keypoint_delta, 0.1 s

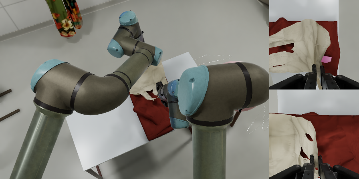R 130 1134 495, -13 94 31, 37 34 -87, 9. L 46 1083 676, 24 97 -7, -30 14 94, 9. Camera 1335, 0 91 42, 100 0 0

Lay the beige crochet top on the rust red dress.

R503517495501501494494495511 L504498492502499497496502513
